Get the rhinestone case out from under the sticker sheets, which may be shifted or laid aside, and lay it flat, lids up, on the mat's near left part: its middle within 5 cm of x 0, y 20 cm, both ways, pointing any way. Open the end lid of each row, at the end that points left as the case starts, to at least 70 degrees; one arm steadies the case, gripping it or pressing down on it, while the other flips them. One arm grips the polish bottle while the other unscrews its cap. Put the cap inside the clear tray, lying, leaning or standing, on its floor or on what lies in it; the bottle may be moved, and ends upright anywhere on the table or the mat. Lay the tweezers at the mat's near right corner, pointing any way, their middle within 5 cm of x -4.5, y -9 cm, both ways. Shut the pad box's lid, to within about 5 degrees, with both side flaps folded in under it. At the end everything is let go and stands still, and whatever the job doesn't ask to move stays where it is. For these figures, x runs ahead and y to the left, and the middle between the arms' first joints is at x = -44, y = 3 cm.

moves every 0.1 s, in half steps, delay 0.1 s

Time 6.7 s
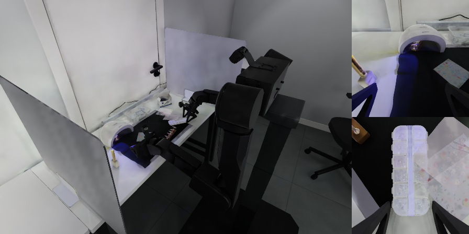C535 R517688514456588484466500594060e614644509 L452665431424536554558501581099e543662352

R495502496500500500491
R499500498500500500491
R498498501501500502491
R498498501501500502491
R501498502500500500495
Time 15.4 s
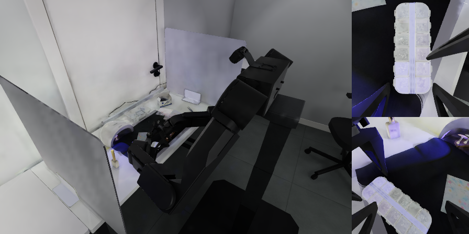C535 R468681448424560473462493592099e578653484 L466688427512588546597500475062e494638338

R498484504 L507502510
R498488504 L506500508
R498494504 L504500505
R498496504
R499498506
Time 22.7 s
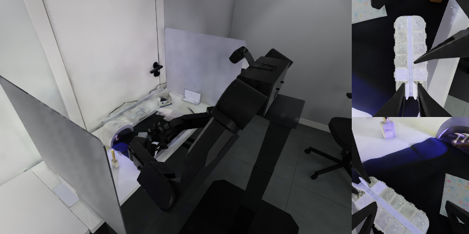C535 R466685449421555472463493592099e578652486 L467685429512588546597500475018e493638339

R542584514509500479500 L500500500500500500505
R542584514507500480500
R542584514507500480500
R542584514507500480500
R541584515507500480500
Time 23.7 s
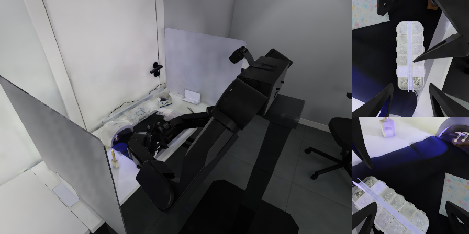C535 R466685449422557472462493592099e578652486 L467679429513588546597499475053e492636337

R501452494498500501500 L483480487516484505500
R520438503 L489496478514484505500
R537434520 L495504476511486502500
R548450532 L491498484511488502500
R548470539499514498500 L484496482512486503500
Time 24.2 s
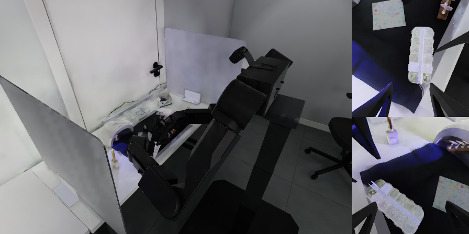C535 R471675451423558472462494592099e582652488 L463675426504582558599504488054e497637331

R546476546496526498500 L483498477514482505500
R530484528496518501500 L492502479507488502500
R530494538497522500500 L494502482508490501500
R531496556496532495500 L485496483515486504500
R528498542498522497500 L491500481510488503500
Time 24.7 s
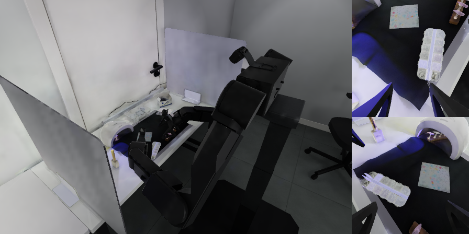C535 R480671461421559485480498598099e593655488 L458674423493575566600509500054e502638327

R528502542500524497500 L496506481508488501500
R532498558499534496500 L487496485515484504500
R527498537496522498500 L492500486510488500500
R527498537498522497500 L498502487510490500500
R532498558498532494500 L489498488515486504500
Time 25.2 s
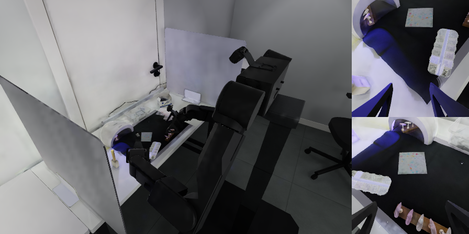C535 R487671472422562501502501600099e600658485 L454673418483568571599511513054e508639323

R526498543499524498500 L496504488510488500500
R528500539498522497500 L501506492512488499500
R535500554498532494500 L492500493517484503500
R525496544499524498500e513510473 L499506491510488500500
R523498535496522498500 L501506492512488499500
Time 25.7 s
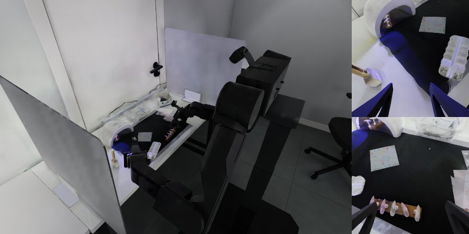C535 R495671485427566518526502597099e605659482 L450673414472560575596512525054e513641320

R534500550495534496500 L490500490518484501500
R520496530496524498500 L497506490512488499500
R520496527496522498500 L499508488509488499500
R527496544495532496500 L491504487516484501500
R522496533496524498500 L496508488512488499500
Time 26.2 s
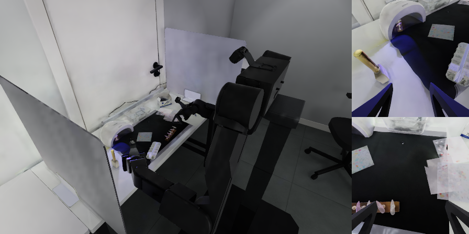C535 R503671497436570533547502588099e607660479 L446671411463550578592512537054e518643320

R521498532496524498500 L498512487512488499500
R531500542495532496500 L488508484516482501500
R521500532494524499500 L495516484509486499500
R522502533496524498500 L498516487510488497500
R530502545494532495500 L489510481514484499500
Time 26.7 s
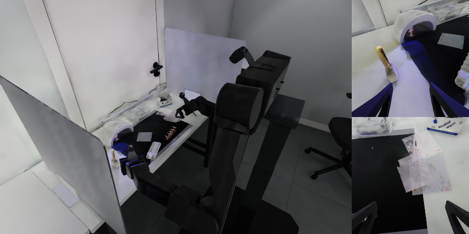C535 R510671508447572544566502575099e607661477 L443670409453541579588510547054e524645320

R519502533495524496500 L493514483510486497500
R519502536498524497500 L498518484510486497500
R525502548496532495500 L491512481514482499500
R516500538496524498500 L495516484510486497500
R516502538496524498500 L496520488510486497500
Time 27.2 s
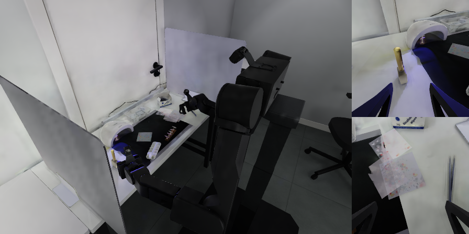C535 R518671519462575553582501557099e606661475 L439669405443530576581506558054e528648322

R527506547494532495500 L489516485514482499500
R517504537496524495500e472502486 L497518490510488497500
R514508537499514498500e485502489 L495526494506490498500
R518522529494512499500 L486526495507490500500
R526526536495512496500 L486530498509490496500
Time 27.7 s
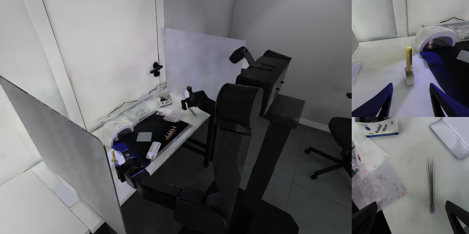C535 R524671529474577558591500542099e603661476 L436670403435523573575503566054e530650325

R522524531496508498500 L486530505505494496500
R520518530 L488526511
R521516529 L491526514
R517518520 L496526515
R515518517 L498526514
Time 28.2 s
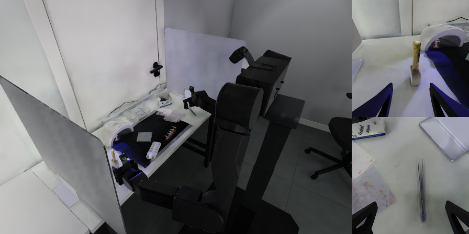C535 R528674535475578557592501538099e605661477 L432674403433521571573501568054e529651328

R513516515 L499524513
R516516515 L501522514
R515516514 L501520514
R515518514 L501520514
R513518508 L503516510
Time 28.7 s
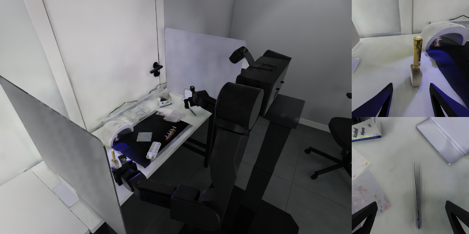C535 R529675538475578558592501538099e606660478 L430677404433522571573501568054e527652330

R512516503e502504489 L506512508
R508514501e501504487 L508510507
R509514499 L508510507
R504512495 L508510507
R504512495 L508510507
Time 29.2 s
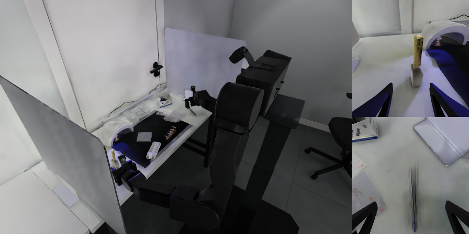C535 R531676540476578558592501538099e607660478 L430678405433522571573501569054e526652330

R502510496 L505508506
R501508494 L502506503
R499504496
hold
hold
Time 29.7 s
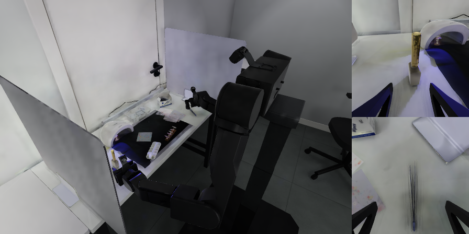C535 R531677539477579557593500538099e607661477 L431679405433522571573500569054e527653331

hold
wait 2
R497512512500500500460
R495526524500500500460
R496524518497502500465
R495518516497502500485
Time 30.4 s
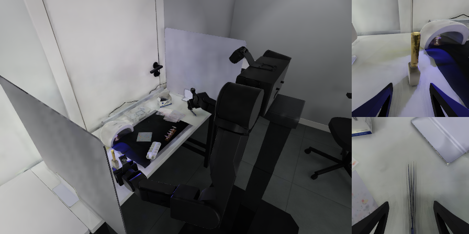C535 R532681541478579558593499537058e607661477 L431679406433522571573500569054e527653331

R489510518
R489510515
R493512510
R493510508
R492508506
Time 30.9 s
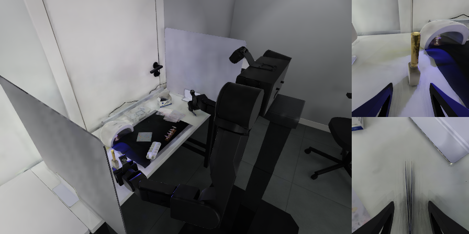C535 R532686543479579558593498537049e606660478 L431679406433522571573500569054e527653331

R491508504
R492510503
R491510501
R491506501
R493500500
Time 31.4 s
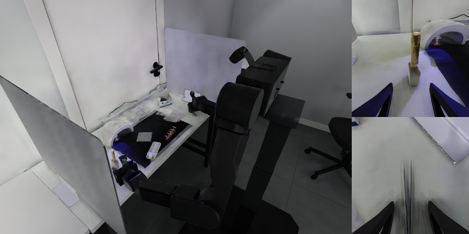C535 R531689544479579558593498537049e606660478 L431679406433522571573500569054e527653331

R493498500
R493498500
R493498500
R493498500
R493498500
R494496502
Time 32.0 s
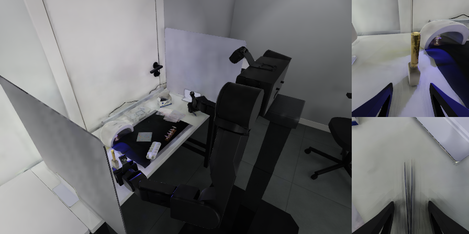C535 R531689544478579557593499537049e606660478 L431679406433522571573500569054e527653331

R496496501
hold
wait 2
R497498500501500502494
R499498498503500500494
R500500497500500500488
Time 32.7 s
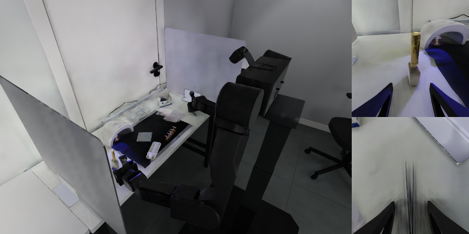C535 R530689544478579557593500537045e606660478 L431679406433522571573500569054e527653331

R502500499500500500488
R501500502502500499488
R500500500502500499488
R500500500500500500488
R501500502500500500488
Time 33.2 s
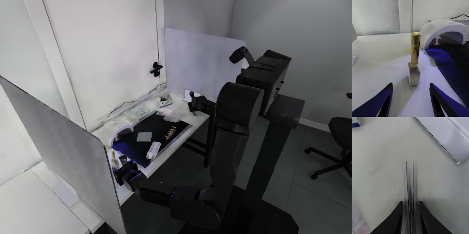C535 R530689544478579557593500537021e605660478 L431679406433522571573500569054e527653331

R503500500500500500489
R502500499500500500492
R500500500502500499495
hold
hold
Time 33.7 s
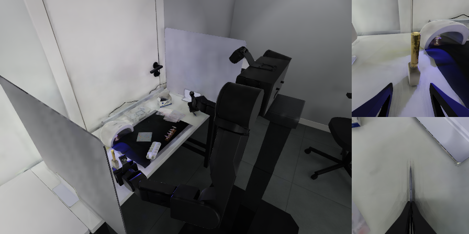C535 R530689544478579557593500537003e605660478 L431679406433522571573500569054e527653331

hold
hold
R503500500500500500504
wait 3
R496472495
R492446489
R482432479504490502500
R472436466505482504500
R476458453505472504500
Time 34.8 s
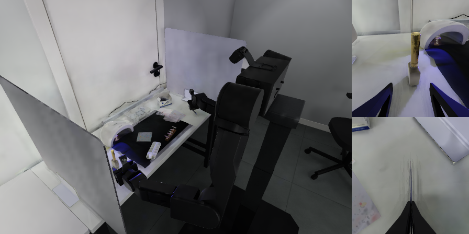C535 R529681540477580555592500539003e606660478 L431679406433522571573500569054e527653331

R479480441504464502500
R490500433502460499500
R493502433502460499500
R490496435503462500500
R487494435503462500500
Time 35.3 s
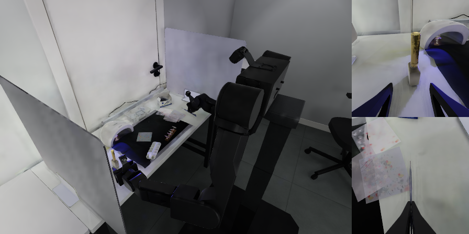C535 R522678523458579545573500569002e613660477 L431679406433522571573500569054e527653331

R488498432502462499500
R489500434502460499500
R487504435500462500500
R490510443502466499500
R496510464502480499500
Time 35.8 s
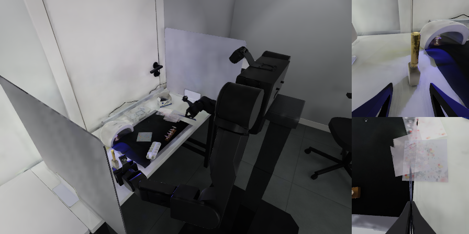C535 R517679506445579529547500588002e618660479 L431679406433522571573500569054e527653331

R498518477500492497500
R496526481
R494532475
R497534475
R496524478
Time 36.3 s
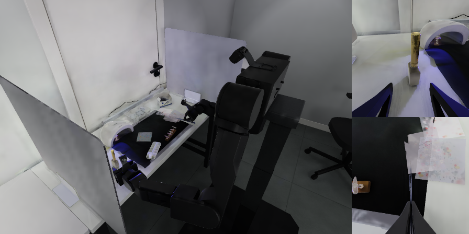C535 R515681503444578528544499590002e618660479 L431679406433522571573500569054e527653331

R498522484
R500522490
R502526489
R501526487
R501526487
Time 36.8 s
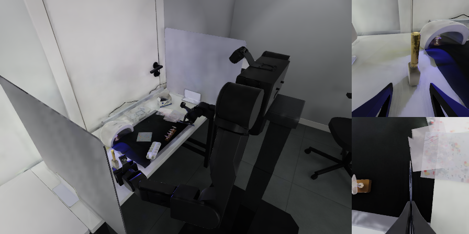C535 R514685501444578528544499590002e617660477 L431679406433522571573500569054e527653331

R501524487
R503518488
R503512490
R503508490
R501508492
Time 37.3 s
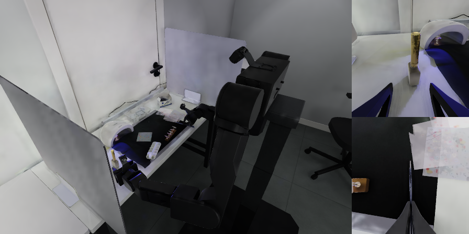C535 R514687501444578527544499590002e617660476 L431679406433522571573500569054e527653331

R501508492
R501508492
R502508493
R502504496
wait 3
R500500500500500500540
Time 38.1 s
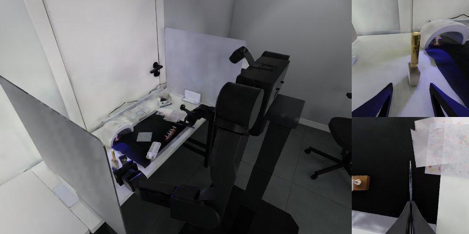C535 R514688500445579527543500590002e617661476 L431679406433522571573500569054e527653331

R500500500500500500540
R500500500500500500540
R500500500500500500540
R500500500500500500540
R500500500500500500538
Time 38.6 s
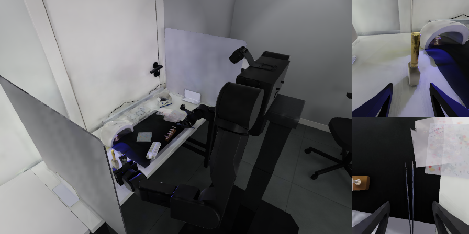C535 R514688500445579527543500590070e617661476 L431679406433522571573500569054e527653331

R500500500500500500522
R500500500500500500509
hold
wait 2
R502470499
R503442498
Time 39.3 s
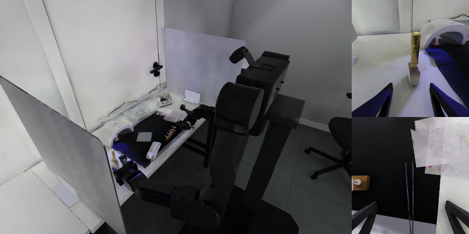C535 R515689499447581526543499590099e616660477 L431679406433522571573500569054e527653331

R479402523503500508500
R461388548503500508500
R449402577508512511500
R455430585509526513500
R477468564505524506500
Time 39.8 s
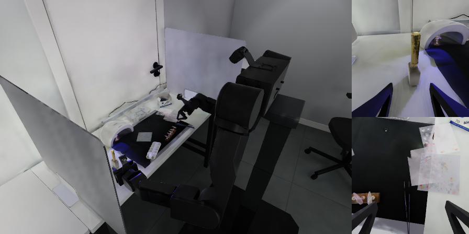C535 R509670507445578531547498588099e608659482 L431679406433522571573500569054e527653331

R475488553502524506500
R473484572505530506500
R471480568503526508500
R469480570505528506500
R473486572505532506500
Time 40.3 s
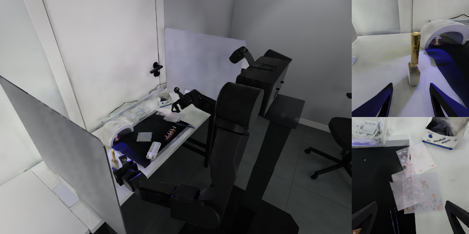C535 R503667520450574545565498576099e597658482 L431679406433522571573500569054e527653331

R472488563502526506500
R473486564504526505500
R475488575505532506500
R476490565502526506500
R476496565500516503500
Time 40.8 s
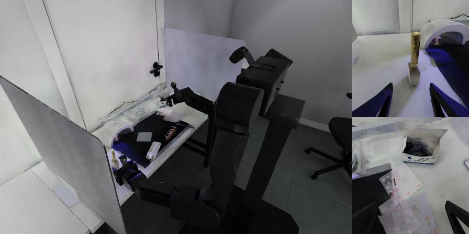C535 R496664534459569560582499558099e585655483 L431679406433522571573500569054e527653331

R479504570500510500500
R484504569498510501500
R494502546498508501500
R498506541
R496506542e495482531
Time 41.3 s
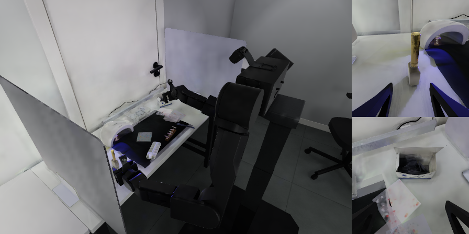C535 R490665545462568563585498553099e577651487 L431679406433522571573500569054e527653331

R497502547e493480535
R501494546
R504498539
R503500535
R504498536
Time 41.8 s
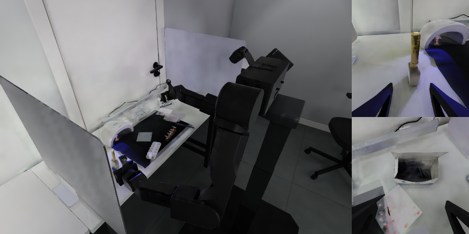C535 R487667550462568562585499552099e574648491 L431679406433522571573500569054e527653331

R506494538
R508494539
R510494537
R514494532
R513492528
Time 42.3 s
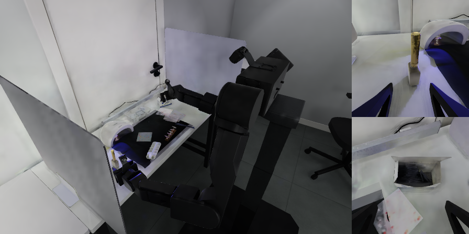C535 R486667552462568562585499553099e573647492 L431679406433522571573500569054e527653331

R514492527
R513492525
R513492525
R511490522
R503494510
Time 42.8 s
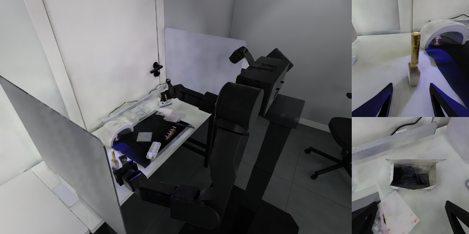C535 R487667555463568563586499552099e573646493 L431679406433522571573500569054e527653331

hold
hold
hold
R492502516 L496506508
R483504535 L493512518
R481504546 L489514525
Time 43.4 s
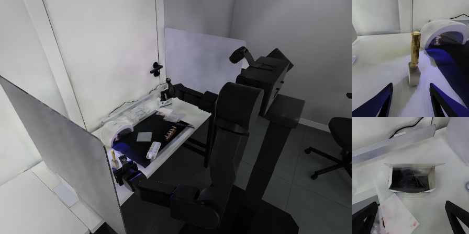C535 R486667557462568563586500552099e572645495 L431679406433522571573500569054e527653332

R484506546 L490512527
R488514541 L488510521
R490518534 L489510515
R493514525 L492506513
R499518516 L492506513
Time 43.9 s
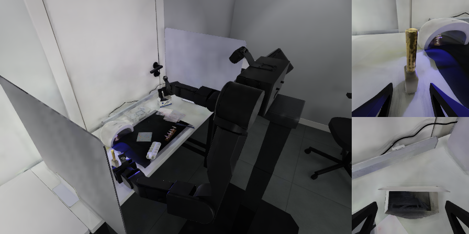C535 R481667567462567563586500552099e567638500 L428682411433522571573500569054e523654336

R501520509 L489506515
R502516503 L491502511
R501512502 L490500510
R498510504 L491504509
R497510502 L491504511
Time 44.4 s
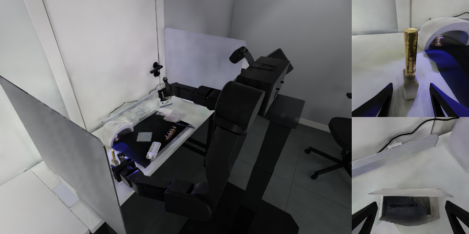C535 R481670569463568563586499551099e565636501 L426682413433522571573500569054e521654338

R498514501 L489502513
R497514500 L489504513
R497512500 L491502511
R498508497 L495502506
R496504495 L498502504
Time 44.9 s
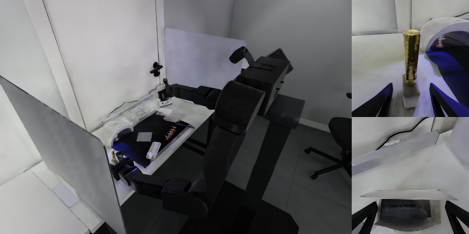C535 R481673570463568563586499551099e565636501 L424683416433522571573500569054e519654340

R496500495
R496500495
R496500495
R495500496
R495500496
R496500495
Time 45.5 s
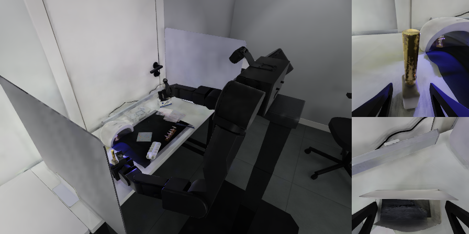C535 R481673570463568563586499551099e565636501 L424683416433522571573500569054e519654341

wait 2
R499500498500502500465 L500500500500500500460
R499500498500502500465 L500500500500500500460
R498500497500500500478 L500500500500500500461
R496500498 L500500500500500500480
R496500498 L500500500500500500480
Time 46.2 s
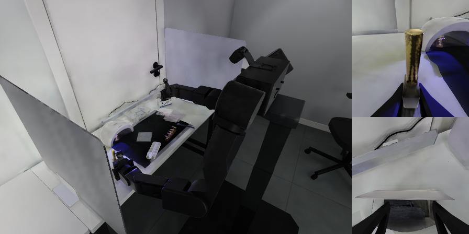C535 R481673570464568564586499550062e565636501 L424683416433522571573500569021e519654341

L500500500500500500481
hold
hold
R498500497
hold
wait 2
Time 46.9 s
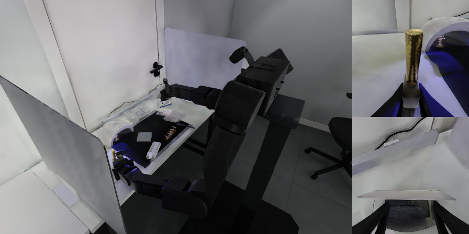C535 R481673570463568564586499551063e564635501 L424683416433522571573500569021e519654341

R499502498
R499506498
R498508497
R499510498
R499506498
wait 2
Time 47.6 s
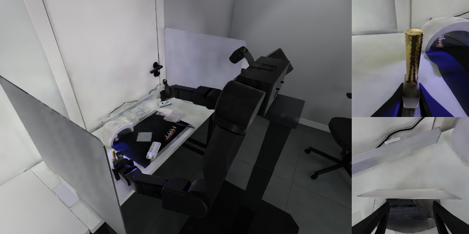C535 R480674570463568564586499551063e564635501 L424683416433522571573500569021e519654341

hold
R504482495498500501467 L503472500
R506462491498500501467 L506446501
R505432489504500502480 L510426507
R509426489506500501500 L511420509504500505490
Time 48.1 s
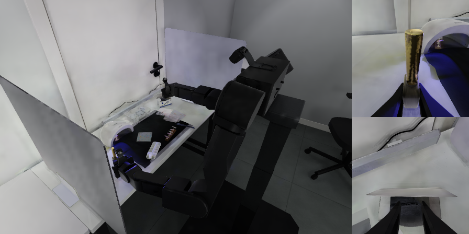C535 R481668568464570562587501549027e564635501 L425677417433524571573500569020e520654341

R499440506508498501500 L524434532504506512490
R491452529508498501500 L531448552503512518490
R494474529 L527472544501512512490
R492482543 L529484550501512512490
R492502550 L528484559501512514490
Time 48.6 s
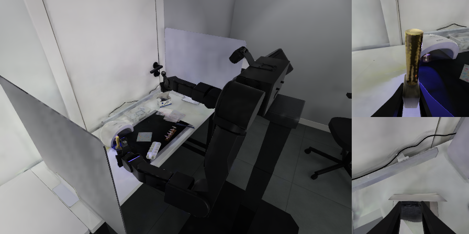C535 R477658568461568563586502551029e562633502 L429669425436519574576505564020e521655342

R500516547498502494500 L529482560502514513490
R512528533498504494500 L527478564503514515490
R519540523 L525482561502514516490
R521542515 L525486558501512512490
R524538502 L526490560501512512490
